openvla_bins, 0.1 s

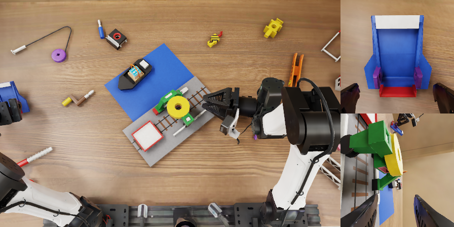R 111 -34 863, -98 -13 14, -6 -52 -85, 40. L -514 -18 883, -11 -29 95, 98 -19 6, 81. Camera 890, -1 -31 -95

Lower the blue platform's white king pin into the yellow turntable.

128 128 128 128 128 128 116 127 127 129 128 128 128 229
